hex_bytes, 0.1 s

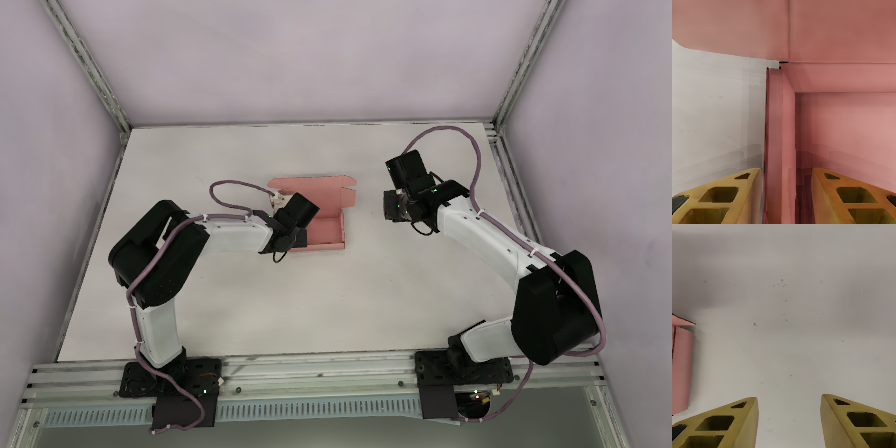R 154 746 515, -3 82 57, 100 0 6, 30. L -118 872 519, -5 82 58, 100 2 6, 23. Camera 900, 1 85 53, 100 -1 0

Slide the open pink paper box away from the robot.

800800800800807802ADA800800800800800800E32
